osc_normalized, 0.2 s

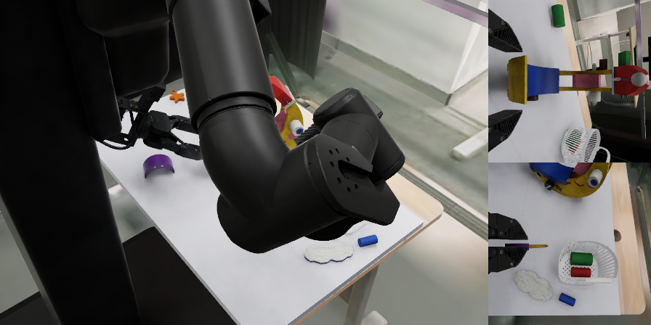R 223 -249 175, 28 32 -91, 11 -95 -30, 11. L 184 73 101, 81 -35 -47, -40 -92 0, 83. Camera -320 -720 898, 45 58 -68, 79 -61 0

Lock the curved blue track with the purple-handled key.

[0.000, 0.000, 0.000, 0.000, 0.000, 0.000, 1.00, 0.000, -0.004, -0.002, 0.000, 0.000, 0.000, -0.53]
